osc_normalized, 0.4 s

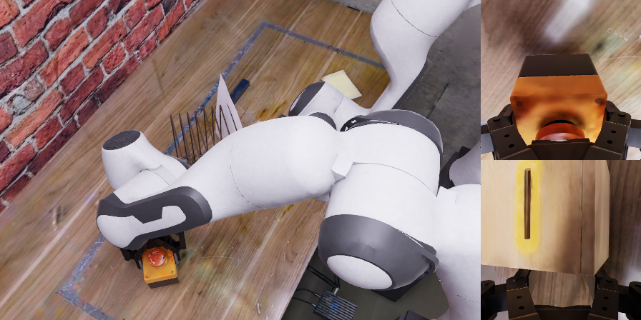R 503 5 49, 39 -16 -91, -92 -12 -38, 47. L 587 348 71, -24 26 -94, -76 -65 2, 65. Camera 273 550 996, 26 -47 -84, -88 -48 0

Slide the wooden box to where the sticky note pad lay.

[0.065, -0.207, 0.000, 0.001, 0.070, -0.298, -0.13, -0.372, 0.032, 0.014, 0.006, -0.003, -0.101, 0.41]
